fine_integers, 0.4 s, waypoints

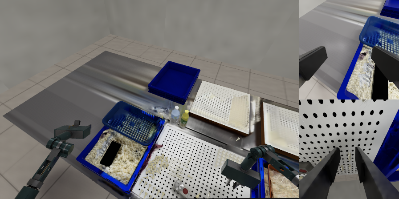R 306 -453 91, -22 7 -97, -49 -87 5, 26. L 596 407 230, 74 0 -68, -2 -100 -3, 80. Base. Camera 106 0 982, 69 -1 -72, -1 -100 0
30597,-45277,9064,-30030,8009,3590,2599,59572,40678,22953,-28575,554,-12528,8000,0,0,0

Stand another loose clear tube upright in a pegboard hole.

27895,-37800,5014,-29015,7672,5788,2482,59586,40660,22953,-28575,562,-12530,8000,1,1,-4
